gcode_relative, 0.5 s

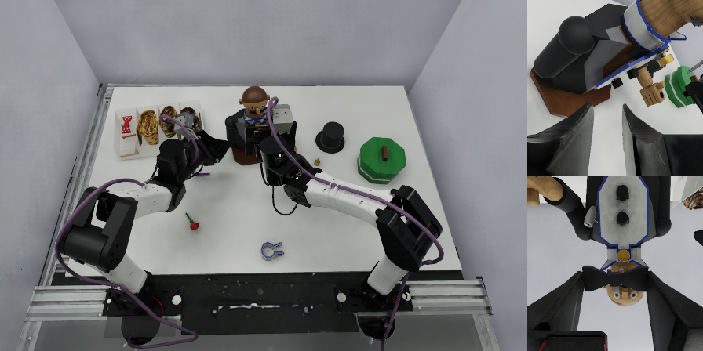R 396 -18 210, 97 12 -19, -11 99 5, 69. L 404 99 155, 83 -55 -11, -35 -67 66, 27. Camera -170 17 962, 50 -3 -87, -2 -100 3

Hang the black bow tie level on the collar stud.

T1 G91 G1 X15.2 Y8.1 Z-10.6 A-2.6 B-4.9 C2.9 S27.8
T2 G91 G1 X-0.4 Y-0.2 Z-1.7 A0.1 B0.5 C-0.2 S28.0
